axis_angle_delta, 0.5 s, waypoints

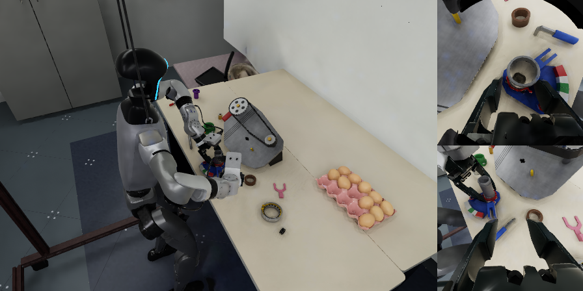R 246 -164 77, 39 72 -58, 87 -49 -1, 47. L 245 -24 19, 41 -56 -72, -84 -54 -6, 52. Camera -68 -805 863, 28 68 -67, 93 -38 0

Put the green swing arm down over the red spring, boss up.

right position: 0.0 0.0 0.0; rotation: -0.76 0.31 -0.57 0.1; gripper: 4.8
left position: 0.5 0.6 7.0; rotation: -0.59 0.39 0.71 3.7; gripper: 6.5
